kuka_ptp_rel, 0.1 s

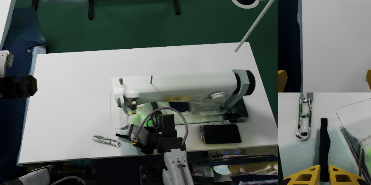R joints 0 47 11 -33 -43 -62, 143 -99 36, 26 69 -68, 94 -33 1, 8. L joints 13 77 98 -83 7 13, 276 259 309, 48 0 -88, -2 -100 0, 94. Camera -29 -103 885, 41 -3 -91, -7 -100 0

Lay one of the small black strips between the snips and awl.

R: PTP_REL {A1 0.11, A2 1.14, A3 -0.40, A4 1.34, A5 0.04, A6 0.01}
R: GRIP(2.3)
